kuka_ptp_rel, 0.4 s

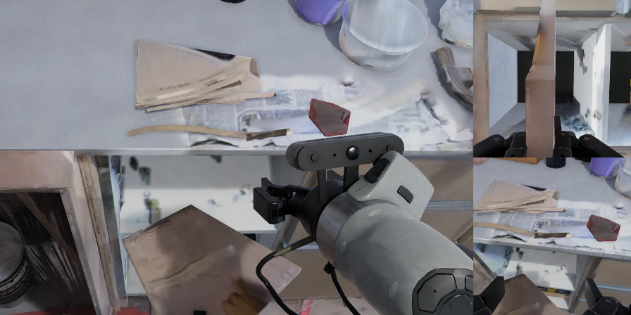R joints 25 -28 39 -58 -23 66 41, 110 -191 77, 74 9 -67, 13 -99 0, 88. L joints -4 -71 -77 -110 20 113 4, 17 -78 -246, 100 -10 -2, -2 -1 -100, 23. Camera -250 -2 696, 53 -15 -83, -8 -99 13

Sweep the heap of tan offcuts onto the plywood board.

R: PTP_REL {A1 -0.21, A2 3.77, A3 0.64, A4 -1.16, A5 -0.14, A6 5.20, A7 -0.10}
L: PTP_REL {A1 -18.97, A2 3.72, A3 16.99, A4 -13.86, A5 6.42, A6 20.60, A7 7.64}
L: GRIP(0.2)
